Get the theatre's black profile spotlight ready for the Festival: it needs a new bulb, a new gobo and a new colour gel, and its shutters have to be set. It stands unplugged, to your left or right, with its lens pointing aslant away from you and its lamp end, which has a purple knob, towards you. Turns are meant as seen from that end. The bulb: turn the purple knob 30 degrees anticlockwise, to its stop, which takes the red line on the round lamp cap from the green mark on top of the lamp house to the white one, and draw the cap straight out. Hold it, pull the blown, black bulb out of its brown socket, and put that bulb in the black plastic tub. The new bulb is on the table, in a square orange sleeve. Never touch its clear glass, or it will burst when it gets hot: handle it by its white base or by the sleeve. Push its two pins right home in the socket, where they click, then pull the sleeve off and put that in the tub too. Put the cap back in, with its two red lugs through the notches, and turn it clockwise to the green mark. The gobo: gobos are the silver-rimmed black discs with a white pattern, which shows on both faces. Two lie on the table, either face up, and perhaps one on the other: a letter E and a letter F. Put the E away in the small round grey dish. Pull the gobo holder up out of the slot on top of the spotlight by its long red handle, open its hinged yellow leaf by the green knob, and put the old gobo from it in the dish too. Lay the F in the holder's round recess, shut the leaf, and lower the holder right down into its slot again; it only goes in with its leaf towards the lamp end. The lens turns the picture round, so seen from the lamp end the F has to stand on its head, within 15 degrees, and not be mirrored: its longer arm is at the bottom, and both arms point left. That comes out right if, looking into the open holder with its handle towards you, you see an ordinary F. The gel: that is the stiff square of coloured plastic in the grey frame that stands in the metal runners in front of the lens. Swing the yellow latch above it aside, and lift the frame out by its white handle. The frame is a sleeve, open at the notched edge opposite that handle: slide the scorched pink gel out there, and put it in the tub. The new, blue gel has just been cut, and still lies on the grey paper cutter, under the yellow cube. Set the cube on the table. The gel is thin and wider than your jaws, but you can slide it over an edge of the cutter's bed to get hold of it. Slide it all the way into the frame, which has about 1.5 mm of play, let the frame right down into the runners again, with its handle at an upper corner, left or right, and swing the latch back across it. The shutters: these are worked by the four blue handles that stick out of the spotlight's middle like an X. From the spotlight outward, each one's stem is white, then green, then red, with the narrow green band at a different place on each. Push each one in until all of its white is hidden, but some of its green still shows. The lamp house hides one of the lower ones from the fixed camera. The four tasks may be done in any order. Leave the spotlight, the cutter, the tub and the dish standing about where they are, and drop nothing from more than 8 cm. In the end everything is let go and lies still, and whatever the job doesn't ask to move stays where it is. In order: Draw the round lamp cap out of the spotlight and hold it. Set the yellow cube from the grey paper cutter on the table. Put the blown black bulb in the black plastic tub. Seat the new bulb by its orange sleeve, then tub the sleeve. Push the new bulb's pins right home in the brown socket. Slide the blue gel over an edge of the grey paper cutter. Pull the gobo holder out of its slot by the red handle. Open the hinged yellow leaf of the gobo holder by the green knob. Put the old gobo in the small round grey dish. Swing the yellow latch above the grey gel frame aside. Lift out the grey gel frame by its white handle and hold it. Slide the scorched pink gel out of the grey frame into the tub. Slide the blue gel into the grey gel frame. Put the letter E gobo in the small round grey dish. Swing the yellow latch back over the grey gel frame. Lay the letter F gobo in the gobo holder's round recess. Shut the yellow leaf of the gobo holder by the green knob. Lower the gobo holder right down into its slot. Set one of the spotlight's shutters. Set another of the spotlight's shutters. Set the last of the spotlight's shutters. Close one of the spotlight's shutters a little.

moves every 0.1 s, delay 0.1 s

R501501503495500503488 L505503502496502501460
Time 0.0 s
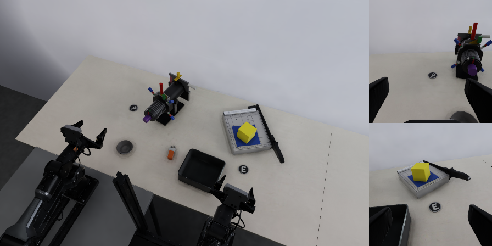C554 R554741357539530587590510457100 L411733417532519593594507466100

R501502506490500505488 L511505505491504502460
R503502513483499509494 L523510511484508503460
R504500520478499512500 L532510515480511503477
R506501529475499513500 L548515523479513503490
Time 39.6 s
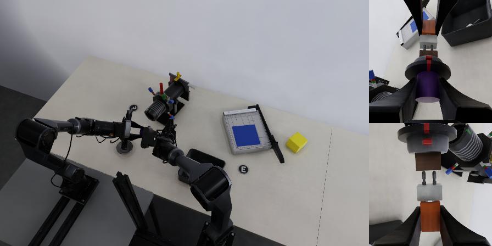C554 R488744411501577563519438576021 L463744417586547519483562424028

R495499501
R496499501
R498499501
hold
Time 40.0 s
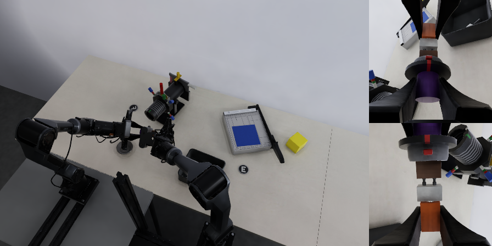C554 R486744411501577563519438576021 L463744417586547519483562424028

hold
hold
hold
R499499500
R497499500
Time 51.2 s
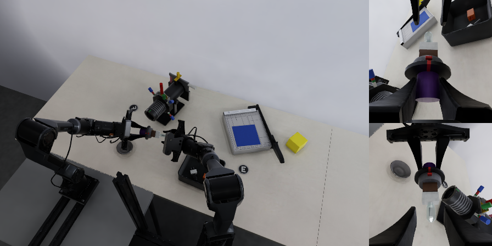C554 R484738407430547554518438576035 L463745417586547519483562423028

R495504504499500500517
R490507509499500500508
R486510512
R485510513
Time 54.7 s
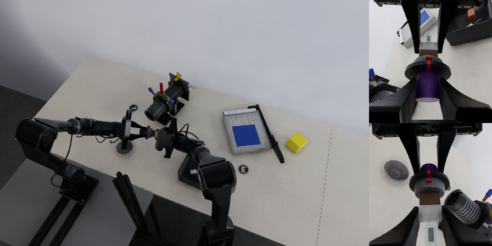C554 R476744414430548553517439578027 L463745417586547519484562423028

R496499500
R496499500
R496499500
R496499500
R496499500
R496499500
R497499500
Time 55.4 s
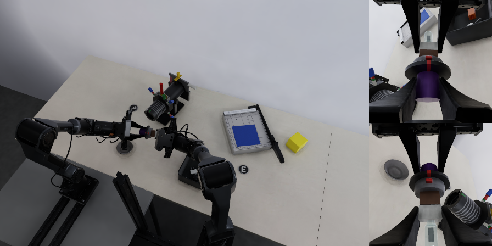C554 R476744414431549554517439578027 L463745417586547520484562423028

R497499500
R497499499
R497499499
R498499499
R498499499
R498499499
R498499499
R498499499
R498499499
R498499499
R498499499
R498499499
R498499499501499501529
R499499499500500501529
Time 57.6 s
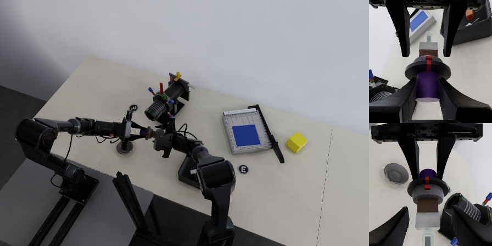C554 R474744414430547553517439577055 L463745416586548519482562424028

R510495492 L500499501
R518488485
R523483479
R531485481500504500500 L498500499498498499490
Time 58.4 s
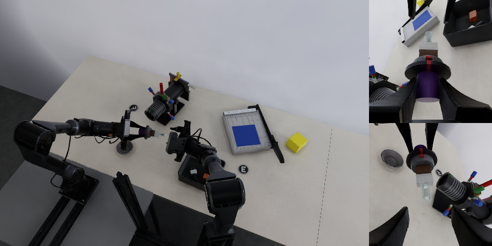C554 R492740409441549565528438573055 L461744416585547522490557418028

R583524526491544490500 L466516494462465493490
R577522523487539494500 L470516500460464491490
R567521520485533497500 L474517503460464490490
R577524525480538502500 L481517508459465490490
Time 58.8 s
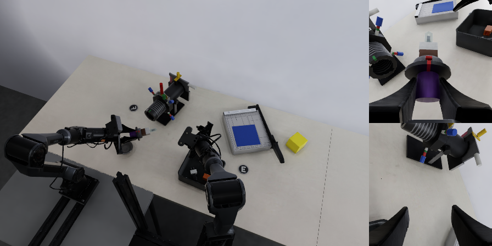C554 R518747417481560578553440560055 L451747415579551534528519406028

R592528530475545505500 L485517511459466490490
R596530529474545511500 L492518518459466489490
R589530525476542515500 L497517524459466489490
R578528522481533524500 L501515525465472491490
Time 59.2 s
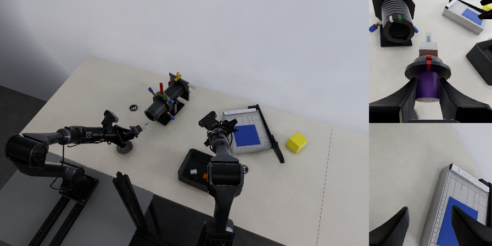C554 R547756426511578561581457540055 L447752420571558539562473426028

R573526523486528531500 L504512522471477493490
R559521520493518531500 L504510512483488497490
R545516517498512528500 L502508504492496500490
R522509510500505517500 L500507499
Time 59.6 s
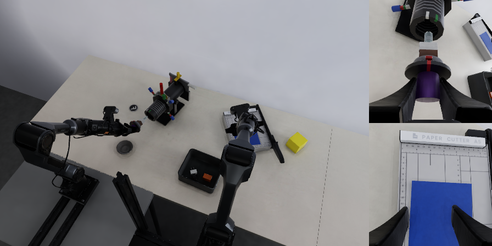C554 R572764433502589545598490515055 L448754427567563539574449455028

R506503506500501509500 L500506498
R498499503 L500505498
R496498503 L500505498
R496498503 L500504499
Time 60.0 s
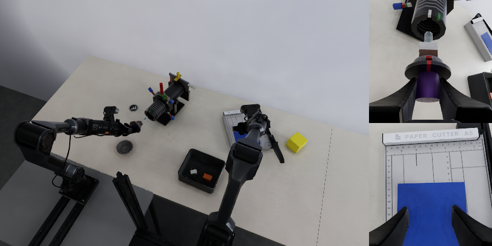C554 R576766434494589545599501511055 L448755427567564538574448456028

R497499503 L500502499
R497499503
R497500502
hold
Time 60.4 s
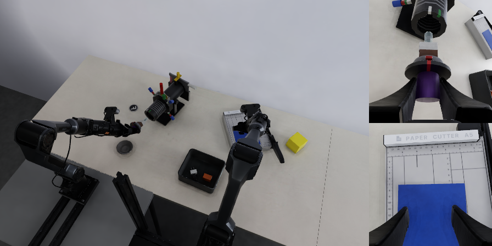C554 R576766435494589545599501511055 L448756426567565537574450455028

hold
hold
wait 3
R502507500500500499495 L503500504
R503514499500501499495 L506501508
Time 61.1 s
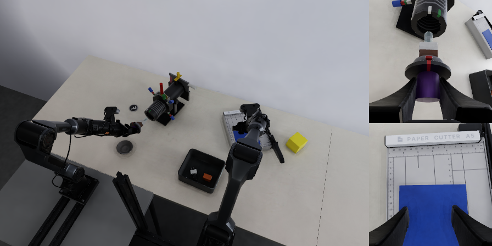C554 R575766435494589545599501512054 L448756426567565537574450455028

R504520499 L512502515
R505524498 L516503521500498499490
R504520499 L517503523501498497490
R503515499501501498500 L516504523503498496490
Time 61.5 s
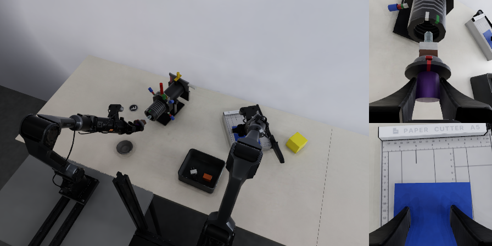C554 R576772435494589545599501512051 L452756431567565537574451454028

R503508500 L514506520506498494490
R503505499 L514505518509499492490
R502505497 L512503515509499491490
R501505497 L509503511508499491490
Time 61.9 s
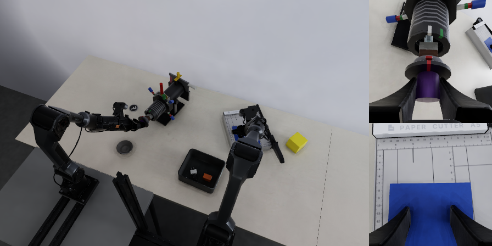C554 R576773435495589546599500512051 L456759438569560541572451451028

R501505497 L506502507505499494490
R501505497 L504500504503499496490
R501505497 L504498504501499497490
R501504497 L506498505
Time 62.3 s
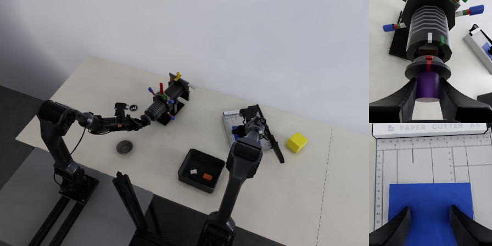C554 R576773435495588547599499511051 L458760440571554545570451448028

R500504498 L506497506
R500504498 L506496506
R500504498 L504497504
R500504498 L502498502
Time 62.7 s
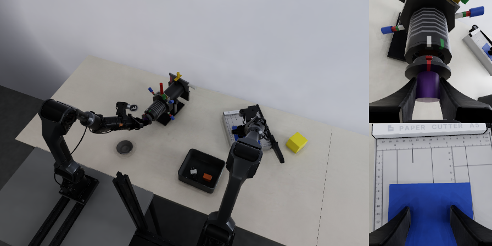C554 R576773435496588547599499511051 L460760442572554545570451448028

R500503498 L501498501
R500503498 L501497502
R500503498 L501497502
R500503499 L501498501
R500502499 L501498501
R500503498
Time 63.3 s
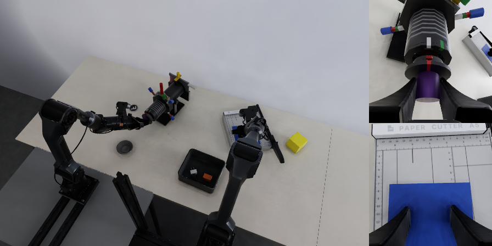C554 R576773435496588547599499511051 L460760442572553545569450448028

R500502499
R500502499
R500502499
R500502499
R500502499
R500502496 L501500501
R501502492 L501500502
R502503486 L503500504
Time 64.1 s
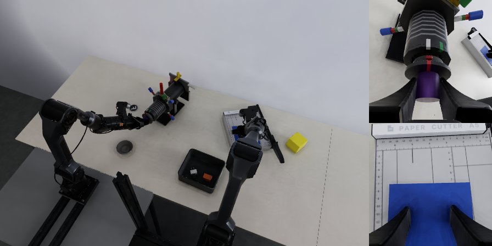C554 R576773435496588547599499510051 L460760442572553545569449449028

R502503480 L504500506
R503503476 L504500506
R504503474 L504501506
R504503474 L504500505
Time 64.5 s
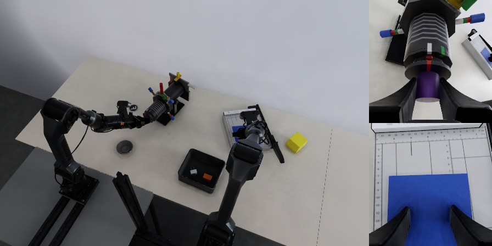C554 R577773431497587549600498509051 L461760444572552545569448449028

R504503474 L504500505
R504503475 L503500503
R503503476 L502500502
R502500481
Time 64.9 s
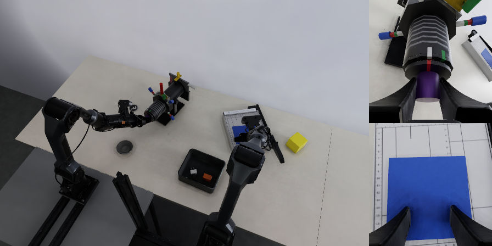C554 R578773425497588548600499510051 L462760445572552545569448449028

R502497486
R501487490
R501477493
R500472495
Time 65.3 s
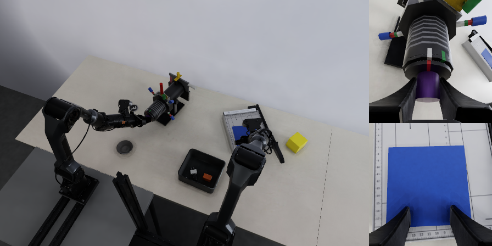C554 R578773421496588546599499510051 L462760445572552545569448449028

R501467500
R503469505503500499500
R506472508504501499500
R506475509505501498500
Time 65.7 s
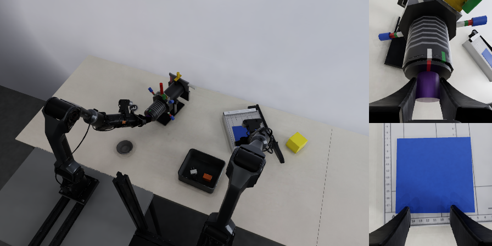C554 R577771418493591542599502512051 L462760445572552545569449449028

R506477509505501498500
R506477509505500498500
R506477509505500498500
R505481507505500498500
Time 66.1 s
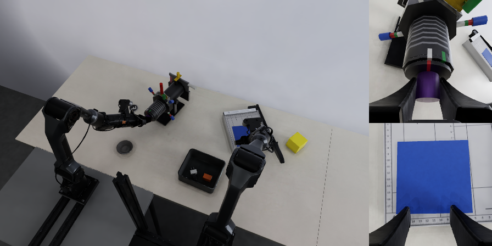C554 R577769419494590543599502512051 L462760445572553545569449449028

R503488504503501499500
R501495502
hold
hold
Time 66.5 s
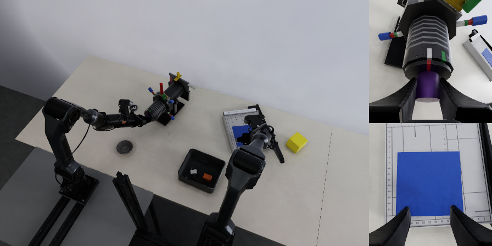C554 R578765420495589546599500511051 L462760445572553545569449449028

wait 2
R497501514 L501500501501500501490
R495501528500499501500 L501500502
R491502553 L501499502505500506490
R486506570 L501499502508500511490
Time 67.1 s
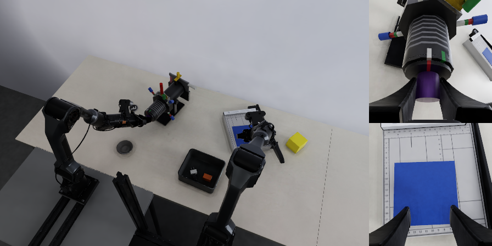C554 R579764426496588547600500510051 L462760445572553545570450449028

R485508565 L500500502511500515490
R486508552499500501500 L500500502513500517490
R490508528 L500500502514500518490
R495507512 L500500502514500518490
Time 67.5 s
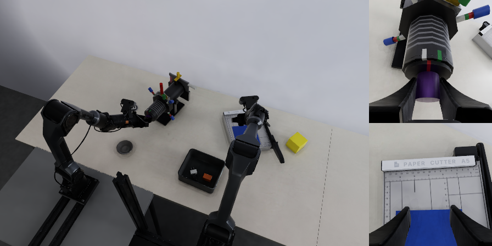C554 R576765446495588547599500511051 L462760446563558551576467444028

R498507502 L500500502513500518490
R498506500 L500500502513500518490
R497506500 L500499502511500516490
R497506500 L500499502510500513490
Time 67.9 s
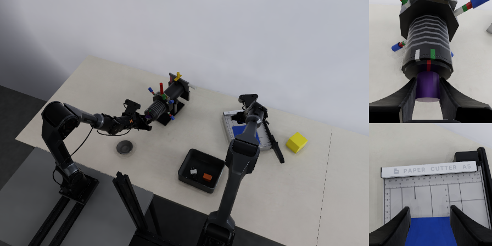C554 R575765448495588547600501510051 L462760446551562560580490442028

R497505500 L500499502506500508490
R498503501 L500499501503500504490
hold
hold
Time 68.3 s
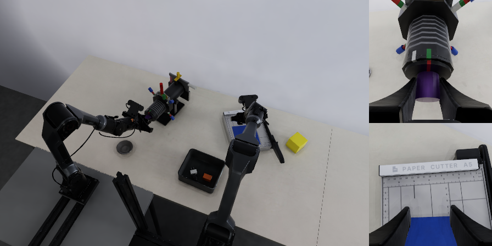C554 R575766448495588546599501510051 L462760446546562563581501441028

hold
hold
hold
hold
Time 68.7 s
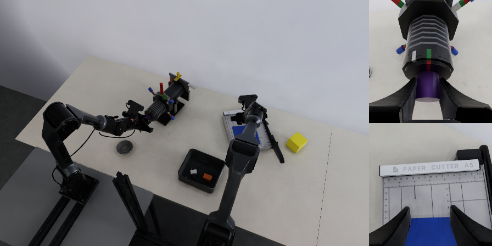C554 R575766448495588547599501510051 L462760446546562563581501441028

R500506500 L501500501501500500518
R500512501 L501500501501500500518
R501517501 L501500501501500500515
R501521501 L498502500
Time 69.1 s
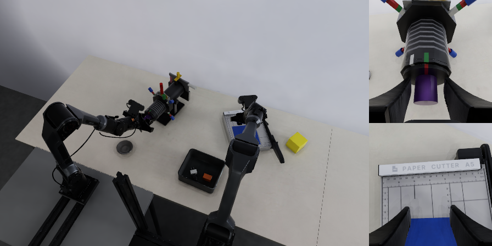C554 R575768448494589546599501510051 L463760446547561564580501440043

R501521501 L493498495
R500519501 L489493489
R500515501 L486488484
R499512501 L485487480
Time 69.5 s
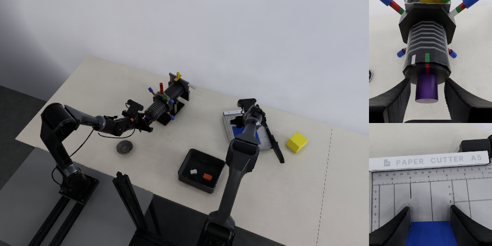C554 R576774448495589546599500511051 L462757445546560565581502441044

R499509501 L488494484497500501500
R499509499 L492500488497500501500
R498509498 L495504492497500501500
R498509498 L496504494
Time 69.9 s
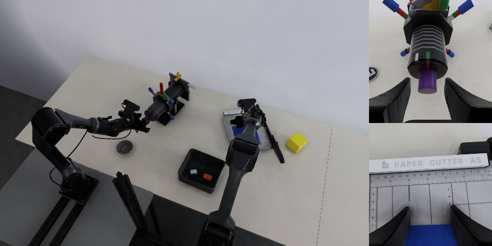C554 R576774449495588547599500511051 L459754442546560565581502441044

R499509498 L496504494
R498509498 L496504494
R498508497 L497504495
R499508497 L498502497
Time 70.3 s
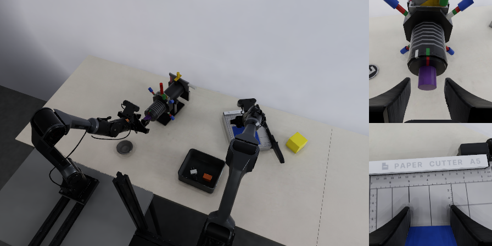C554 R576774449495588548599500510051 L459755441546561564581501441044

R498507496
R498507496
R499507496
R499507496
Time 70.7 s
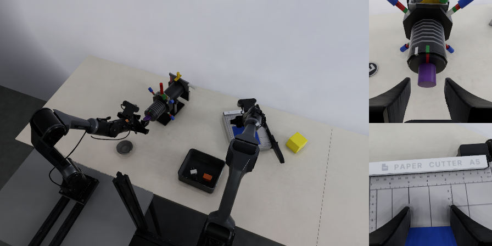C554 R576774450496587549600500510051 L458755440546562564581501441044

R499506497
R499506497
R499506497
R499506497
R499505497
R499505497
R499505497
R499505497
R499506497
R499505497
R499505497
R499506495
R499506493
R500506489
R500506485497499500500
R500506483497499500500
R501506480496499500500
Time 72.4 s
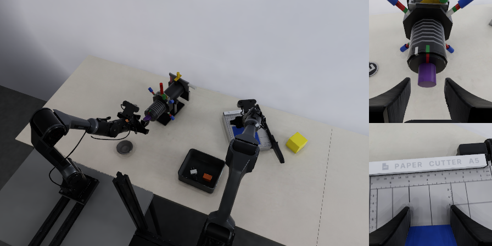C554 R576774449496586550600499509051 L458755440546562564581501441044

R502506480496499501500
R503506479496499501500
R505506479497499501500
R505506478497499501500
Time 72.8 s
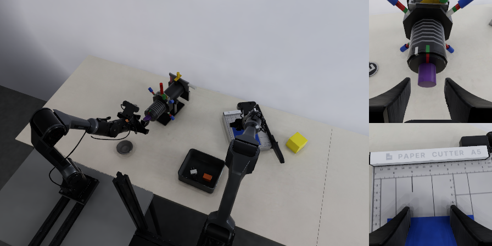C554 R575774445496587550599499510051 L458755440546562564581501441044

R506506477496500501500
R506506477496500501500
R506507477496500501500
R507507478497500501500
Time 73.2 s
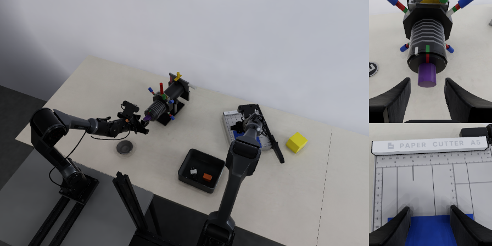C554 R575774441496587550599498511051 L458755440546562564581501441044

R506506480497501501500
R506506482497501501500
R506506485497501501500
R505506488497500501500
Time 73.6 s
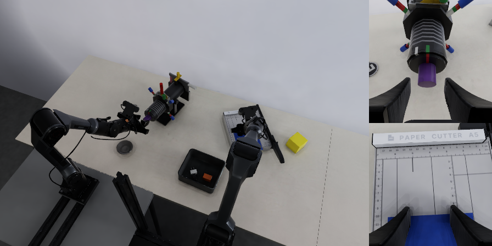C554 R576773438496587550599498511051 L458755440546562564581501441044

R505506489497500501500
R505506490497500501500
R505506490497500501500
R505506490497500501500
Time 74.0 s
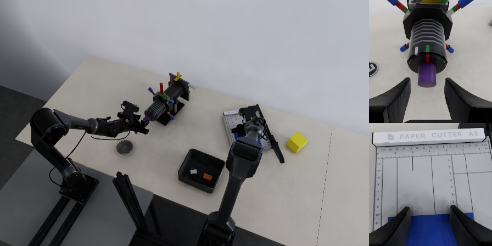C554 R576773438496586550599498511051 L458755440546562564581501441044

R505506489497500501500
R505506489496500501500
R505506489496501501500
R505506489496501501500
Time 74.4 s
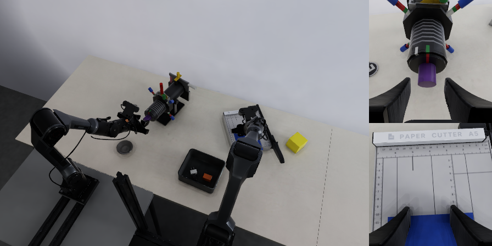C554 R576773438496586550599499511051 L458755440546562564581501441044

R504507489496501501500
R504507489496500501500
R504507489496500501500
R504503490496500501500
R504499491496501501500
R504489492496500501500
R503480494497500501500
R503472496
R504464498
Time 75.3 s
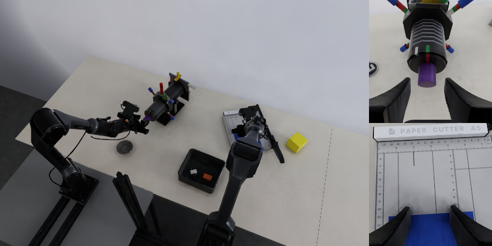C554 R576773436494589546599500512051 L458755440546562564581501441044

R506465502
R508466506504502498500
R511468510506502497500
R511470510506502497500
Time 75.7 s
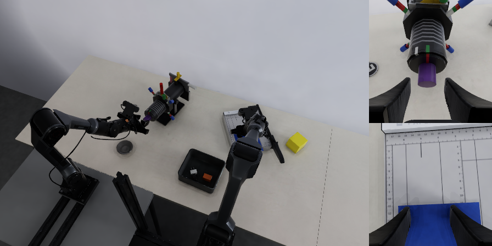C554 R574772433491591541599504512051 L458755440546562564581501441044

R510471510507502497500
R510472509507502497500
R509476508506501497500
R507485506504501498500
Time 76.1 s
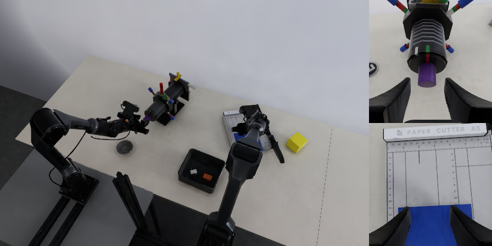C554 R575767434493590543599502512051 L458755440546562564581501441044

R503493503
hold
hold
hold
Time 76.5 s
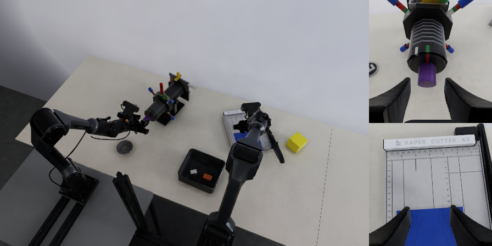C554 R577765436494589546599501511051 L458755440546562564581501441044

L504490505504500498492
L507479510509500495492
L514459520517500489500
L521442529524499483500
L530436538529500479500
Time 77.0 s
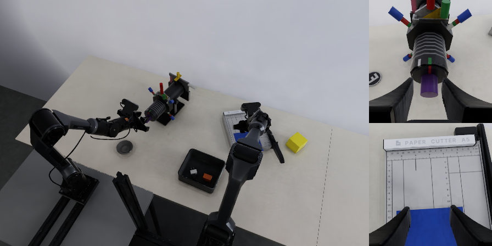C554 R577765436494589546599501511051 L460749444548553570581502442037

L535436544531501477500
L532454540525502480500
L527470533520502483500
L517485520511502490500
